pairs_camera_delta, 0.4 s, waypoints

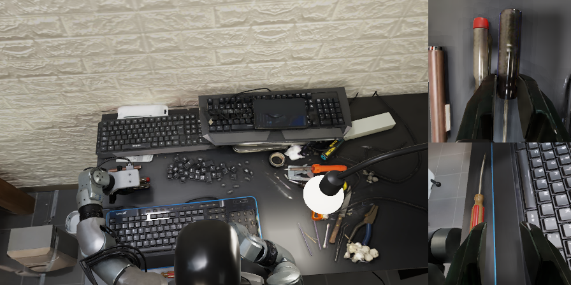R -80 302 921, -78 43 46, -5 -78 63, 28. L -258 143 1061, 42 26 87, 13 93 -34, 17. Camera 1014, -2 -48 -88

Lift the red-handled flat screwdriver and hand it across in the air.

R: position x=-2 y=+47 z=+3 rotation rx=+0.0 ry=+5.4 rz=-3.5 grip=-1 | L: position x=-2 y=+3 z=+2 rotation rx=-0.2 ry=-0.3 rz=+0.1 grip=-17
